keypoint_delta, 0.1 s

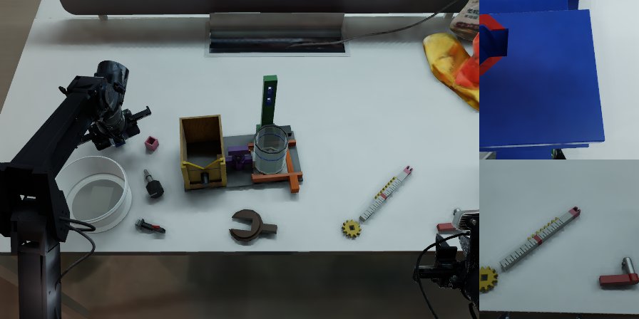R 332 649 236, -1 57 82, 100 0 1, 33. L -283 818 544, -13 96 24, 87 0 49, 24. Camera 852, 0 86 51, 100 0 0

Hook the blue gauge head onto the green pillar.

R500500500496499500505500500 L500503501479500486521500509
